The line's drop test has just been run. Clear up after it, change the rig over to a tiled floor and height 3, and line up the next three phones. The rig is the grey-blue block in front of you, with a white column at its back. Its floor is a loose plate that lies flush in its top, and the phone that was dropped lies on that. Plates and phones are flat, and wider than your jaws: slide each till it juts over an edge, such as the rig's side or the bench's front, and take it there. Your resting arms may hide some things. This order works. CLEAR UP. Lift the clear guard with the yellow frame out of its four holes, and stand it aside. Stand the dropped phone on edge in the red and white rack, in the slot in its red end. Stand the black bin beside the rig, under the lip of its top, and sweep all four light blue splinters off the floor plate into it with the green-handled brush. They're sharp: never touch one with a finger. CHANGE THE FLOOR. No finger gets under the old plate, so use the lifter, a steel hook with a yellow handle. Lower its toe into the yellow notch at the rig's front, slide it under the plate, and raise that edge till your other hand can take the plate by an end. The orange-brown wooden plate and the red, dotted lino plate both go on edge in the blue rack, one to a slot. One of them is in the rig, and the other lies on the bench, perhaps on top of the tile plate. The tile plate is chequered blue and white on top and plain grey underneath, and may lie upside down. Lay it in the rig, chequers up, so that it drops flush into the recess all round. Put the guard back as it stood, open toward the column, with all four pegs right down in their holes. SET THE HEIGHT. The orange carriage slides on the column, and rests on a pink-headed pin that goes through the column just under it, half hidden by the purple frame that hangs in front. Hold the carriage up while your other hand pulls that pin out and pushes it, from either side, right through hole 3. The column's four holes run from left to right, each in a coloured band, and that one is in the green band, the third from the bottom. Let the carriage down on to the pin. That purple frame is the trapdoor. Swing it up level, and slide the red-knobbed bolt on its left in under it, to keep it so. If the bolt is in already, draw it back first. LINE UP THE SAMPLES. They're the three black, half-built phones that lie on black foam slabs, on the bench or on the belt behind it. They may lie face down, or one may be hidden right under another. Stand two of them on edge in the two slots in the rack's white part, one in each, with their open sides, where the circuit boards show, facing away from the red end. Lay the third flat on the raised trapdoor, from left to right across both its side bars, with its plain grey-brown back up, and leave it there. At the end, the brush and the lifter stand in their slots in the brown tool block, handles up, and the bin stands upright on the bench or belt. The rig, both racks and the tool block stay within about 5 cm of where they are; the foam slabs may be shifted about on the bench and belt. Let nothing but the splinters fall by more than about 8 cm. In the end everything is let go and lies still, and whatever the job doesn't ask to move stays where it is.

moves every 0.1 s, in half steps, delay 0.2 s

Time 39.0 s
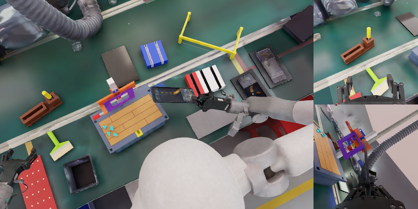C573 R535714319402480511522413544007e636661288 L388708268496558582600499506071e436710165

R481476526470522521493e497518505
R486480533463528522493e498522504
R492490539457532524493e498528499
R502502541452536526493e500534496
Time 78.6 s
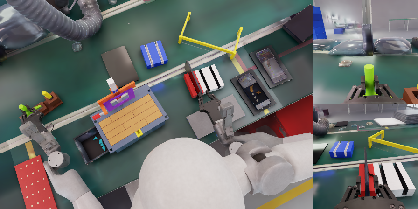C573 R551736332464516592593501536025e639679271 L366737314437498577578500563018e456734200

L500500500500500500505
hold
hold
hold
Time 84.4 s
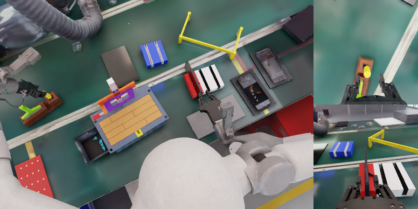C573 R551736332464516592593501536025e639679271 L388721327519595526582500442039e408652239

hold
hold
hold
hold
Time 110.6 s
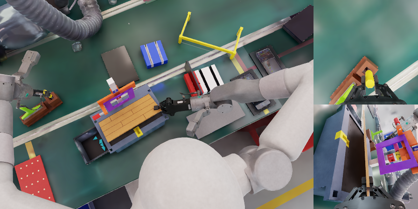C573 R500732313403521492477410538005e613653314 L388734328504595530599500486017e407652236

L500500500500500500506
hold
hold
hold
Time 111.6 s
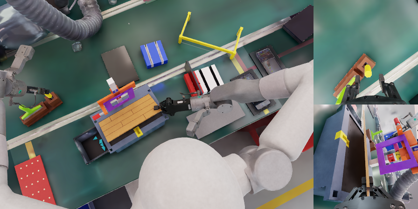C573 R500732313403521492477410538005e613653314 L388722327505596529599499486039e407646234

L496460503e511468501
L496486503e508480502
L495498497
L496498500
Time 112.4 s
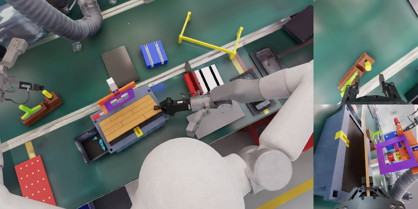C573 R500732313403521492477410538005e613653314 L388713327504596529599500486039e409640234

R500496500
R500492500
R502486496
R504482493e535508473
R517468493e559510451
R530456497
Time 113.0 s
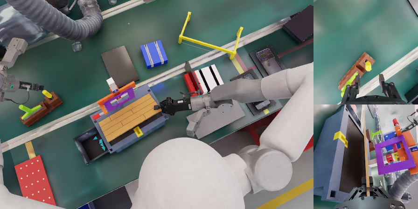C573 R500730313403522492477410537005e615653312 L388713327504595529599500486039e409640234

R528448487
R522444477
R518440471
R517436475
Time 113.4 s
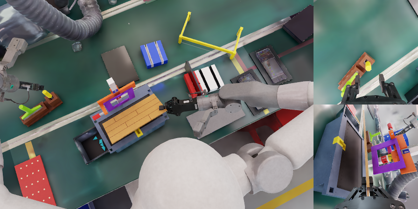C573 R506723310403523491475411538005e628658298 L388713327504595529599500486039e409640234

R508454488502504505496
R502482496
R501500498
hold
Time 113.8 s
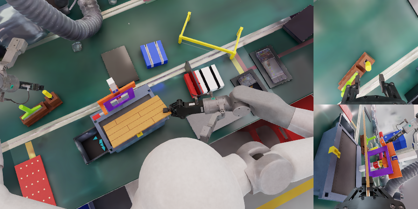C573 R509714306403522492477410537005e640673275 L388713327504595529599500486039e409640234

hold
R496492494495500506496e499500502
R488470483479502521496e499504502
R483442476458508535496e497510501
R486422484443514548496e498514499
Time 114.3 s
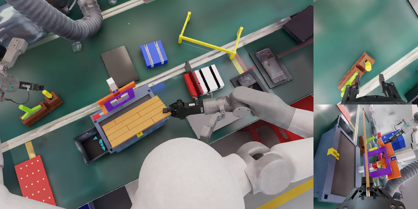C573 R508712305402517492481411541005e640674275 L388713327504595529599500486039e409640234

R496416503433520556496e496518500
R512428530426526555496e496520500
R524452552427530549496e496518500
R532478558436530540496e496516503
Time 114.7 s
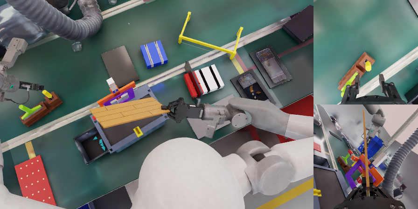C573 R507697305402481506517436575005e639676275 L388713327504595529599500486039e409640234

R531498551448526528496e496512503
R521506530467516517496e497508501
R508502511488506507496e499504502
hold
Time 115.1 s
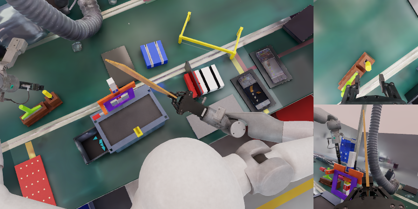C573 R513693316414466537545480587005e638679275 L388713327504595529599500486039e409640234

hold
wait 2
R500498504e501502498
R501502516500506500496e500508496
R503508535499514497496e498518490
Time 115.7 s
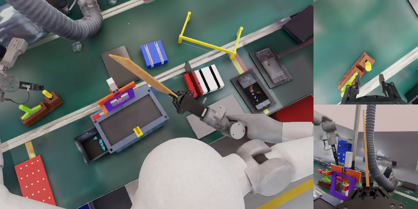C573 R514693317415465540547483587005e638680275 L388713327504595529599500486039e409640234

R504514551496520494496e496526485
R508514566494526495496e494534479
R513516578492532494496e491542478
R519520585490536493496e487548476
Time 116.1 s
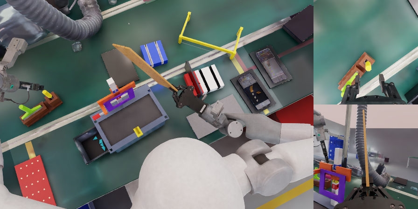C573 R514695325419469549556484581005e638684273 L388713327504595529599500486039e409640234

R523522589487538494496e483556476
R529524592485538495496e476562477
R532530589482538496496e468566478
R532532585478538494496e463568480
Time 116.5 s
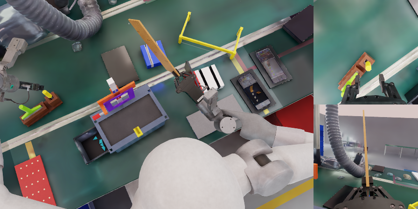C573 R519701343433478571574487566005e635694268 L388713327504595529599500486039e409640234

R530536575476536495496e455570483
R527536564475534497496e448570488
R520540554473530496496e442568492
R508540542470526497496e436566495
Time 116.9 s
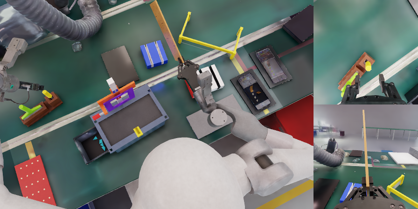C573 R525709359454495589589492545005e627707264 L388713327504595529599500486039e409640234

R500540531470522499496e430562497
R488536521470516499496e427556500
R481532511470510497496e426550502
R474526503472506498496e427544504
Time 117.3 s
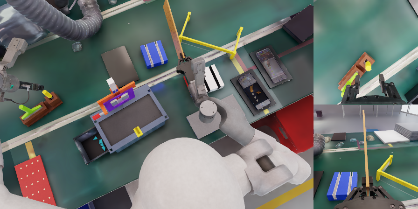C573 R527719367471517594595497530005e614720263 L388713327504595529599500486039e409640234

R470520499475502497496e428536507
R463514493479498498496e431530509
R464508491481498498496e436524509
R465504490484496497496e440520509
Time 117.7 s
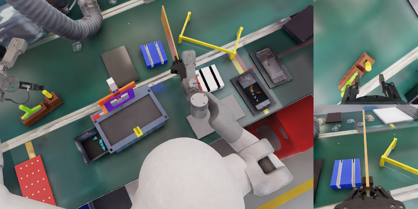C573 R522725367475537590596499527005e600728264 L388713327504595529599500486039e409640234

R465498490487494498496e447514508
R471498490489494499496e459510507
R479498492494496499496e471506506
R488498497e481504502
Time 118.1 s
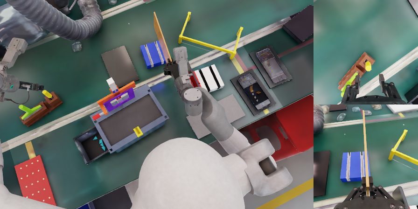C573 R515726365473547584595500530005e589732265 L388713327504595529599500486039e409640234

R494502499e490502502
R498502499
hold
hold
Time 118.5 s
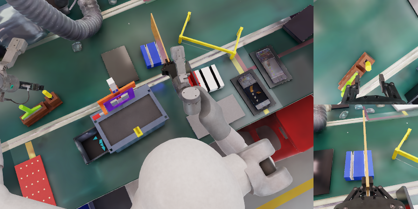C573 R514726364472549583595501531005e586732265 L388713327504595529599500486039e409640234

hold
R498504499
R498508499
R500508500
R500510500
R500512500e522492515
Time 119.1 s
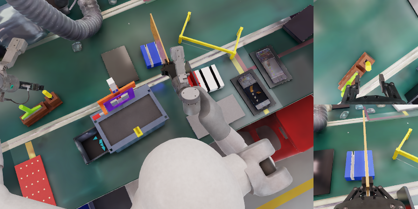C573 R513726364472549583595501532005e586732265 L388713327504595529599500486039e409640234

R500510500e524492519
R504508502
R502506501
R500510500
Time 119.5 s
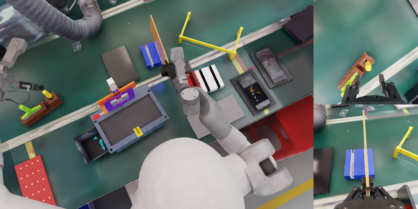C573 R513728364472549583595500531005e589731267 L388713327504595529599500486039e409640234

R500514500
R502512501e514494509
R503512499e515494510
R503510499
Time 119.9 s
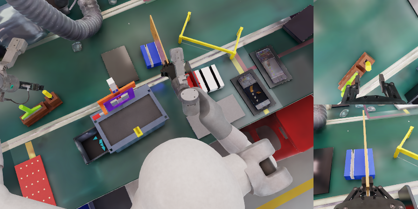C573 R513729364472549583595501532005e590731267 L388713327504595529599500486039e409640234

R500510500
R500512500
R502510501
R503512499
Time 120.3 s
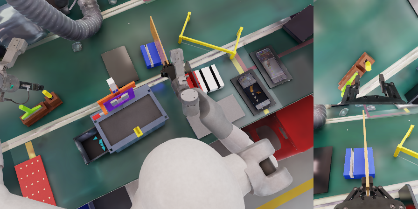C573 R513731364472549583595501532005e592730268 L388713327504595529599500486039e409640234

R503514499
R501514498
R501512498
R501510498
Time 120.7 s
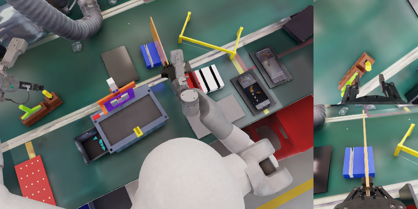C573 R513732364472549583595501532005e593730268 L388713327504595529599500486039e409640234

R501512498
R502512501
R502514501
R503514499
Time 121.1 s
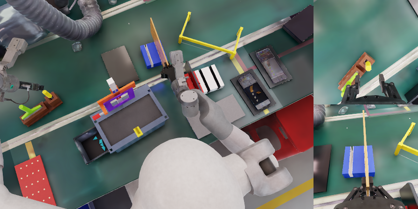C573 R513734364472549583595501531005e593730268 L388713327504595529599500486039e409640234

R501512498
R501512498
R502512501e510496507
R503512499e510496507
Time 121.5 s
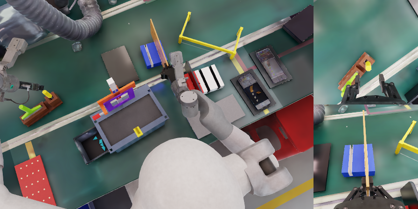C573 R513735364472549583595501532005e594730267 L388713327504595529599500486039e409640234

R503512499
R500508500
R500508500
R502506501
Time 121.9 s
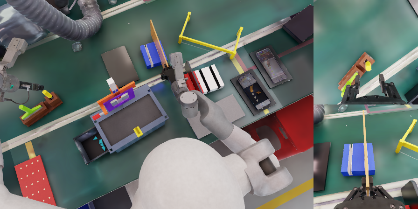C573 R513737364472549583595501532005e596729268 L388713327504595529599500486039e409640234

R503504499
R503504499
R501504498
R501504498
R503504499
R503504499
R500504500
R500500500
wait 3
R500500500500500500522
R500500500500500500522
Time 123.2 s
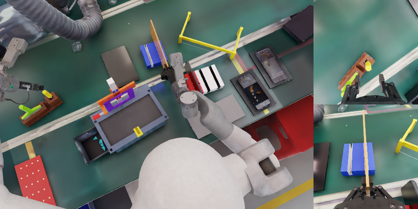C573 R513737364472549583595500532005e596729268 L388713327504595529599500486039e409640234

R499498502502500501518
hold
hold
hold
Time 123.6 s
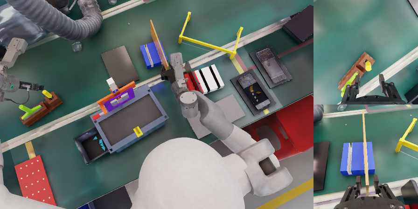C573 R513738364472549583595500531026e596729268 L388713327504595529599500486039e409640234

hold
R504460482
R510420465
R505396476
R501396494
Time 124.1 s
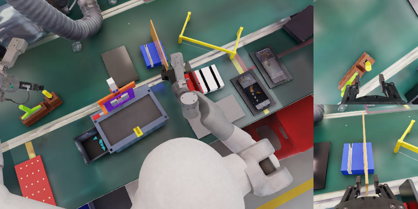C573 R514733362473549583595499532026e595730268 L388713327504595529599500486039e409640234

R497430505
R497468505
R499496502
hold
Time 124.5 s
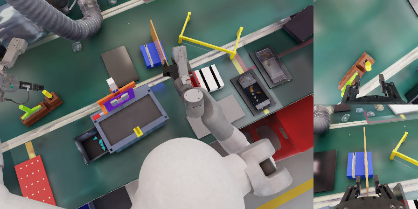C573 R514718360472549583595500532026e587732269 L388713327504595529599500486039e409640234

hold
R499496502
hold
hold
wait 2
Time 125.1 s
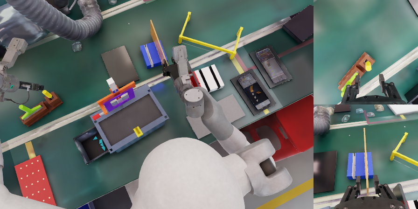C573 R514718360472548583595500532026e587732269 L388713327504595529599500486039e409641233

L497512492502502496500e492512489
L489542468505504485500e473542465
L474578430508506475500e455578432
L453596390507504472500e454594402
L443588366504502478500e467588390
L443568366503500486500e482568396
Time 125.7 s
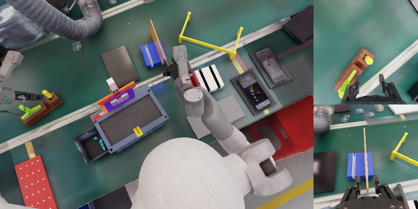C573 R514717360472548583595500532026e586732269 L384722318515593533598490482039e404649225

L462540404502498492500e494540426
L485516457e498516468
L500502491
hold
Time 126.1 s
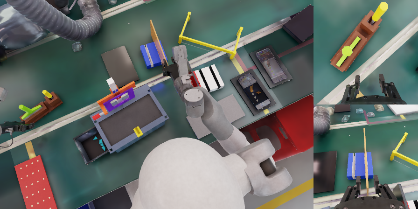C573 R514717360472548583595500532026e586732269 L374734296523591534597482481039e400662208

hold
hold
L494512490499502502500e500506496
L476540468497508510500e501522485
L454570435494512517500e501536470
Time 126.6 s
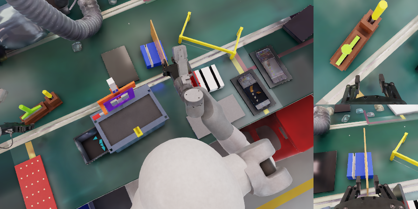C573 R514718360472548583595500532026e586732269 L374734295523591534597482481039e400663207

L440584404490516520500e503542457
L437582387487516522500e506540452
L443566394486514520500e508530455
L464540427490508511500e505516471
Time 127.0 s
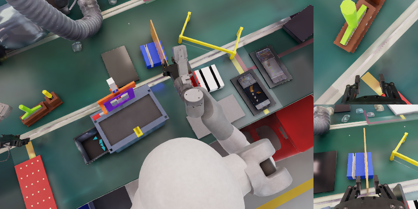C573 R514718360472548583595500532026e586732269 L364747281514595527595495471039e400668202

L486516469e502506487
L497504492
hold
hold
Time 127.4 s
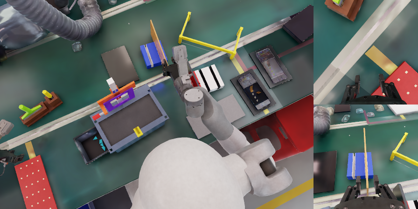C573 R514718360472548583595500532026e586732269 L357755269508597521594500466039e401672196

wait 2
L500502500500500500510
L502506501500500500510
L504508502500500500507
L505508503
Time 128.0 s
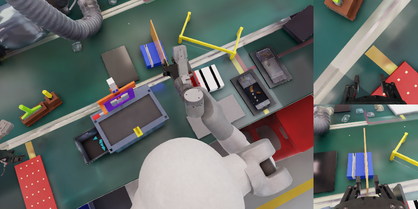C573 R514718360472548583595500532026e586732269 L357755269508597521594500466045e401672196

L504506502
L504508502
L504510502
L502510501
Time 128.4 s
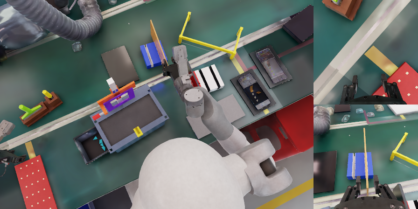C573 R514718360472548583595500532026e586732269 L358756269508597521594500466049e401672196

L502510501
L502508501
L502510501
L500510500
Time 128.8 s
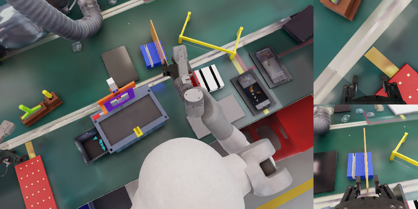C573 R514718360472548583595500532026e586732269 L358758269508597521594500466049e401673196

L500510500e497492505
L502510501e497492505
L500500500
L500500500
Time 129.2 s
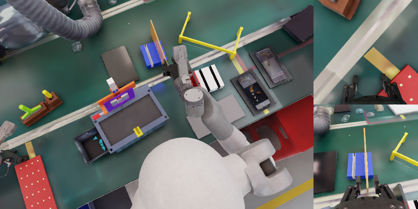C573 R514718360472548583595500532026e586732269 L358759269508597522594500466049e401672197

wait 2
L500500500
L500498500
L505498489
L511498478
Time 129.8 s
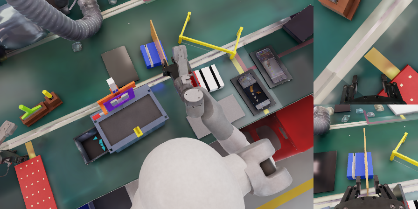C573 R514718360472548583595500532026e586732269 L358759269508597522594500466049e401672197

L512500470
L514502471
L510502480
L510502480
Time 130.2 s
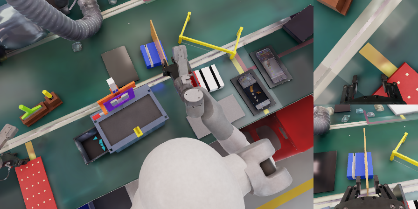C573 R514718360472548583595500532026e586732269 L360759266508597522594500466049e402671193

L512500475
L513502469
L510502476
L511502477
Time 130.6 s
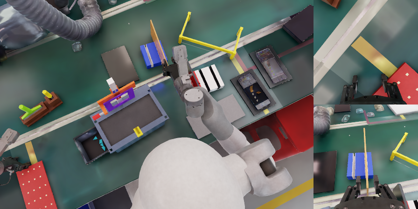C573 R514718360472548583595500532026e586732269 L362759261508597522594500466049e403669188

L512500475
L513502473
L510502480
L507500486
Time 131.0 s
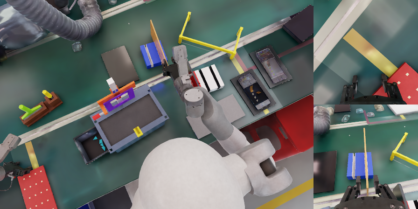C573 R514718360472548583595500532026e586732269 L364759257508597522594500466049e404668184

L503476495
L500452500
L505440494
L513442478
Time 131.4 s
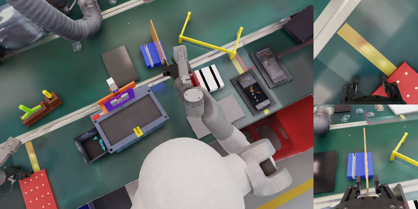C573 R514718360472548583595500532026e586732269 L365757254508598521594499466049e405666181

L509466482
L502488496
hold
hold
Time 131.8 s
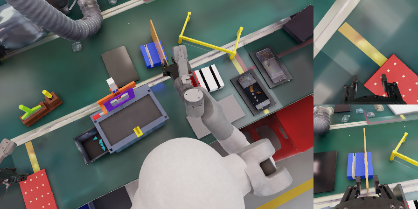C573 R514718360472548583595500532026e586732269 L367748251508597521594499466049e407664176

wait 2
Le500500500
L502498501501498498500e500500500
L504500502503498495500e499500502
L507500504502496492500e498502504
L510502503503494490500e498502504
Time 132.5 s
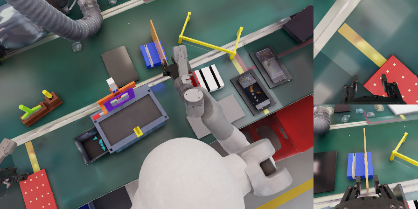C573 R514718360472548583595500532026e586732269 L367748251509597522594499467049e407664176

L513502504503494488500e498504504
L514504503503494486500e497506505
L516504503503494484500e497508505
L518504504506492483500e498510504
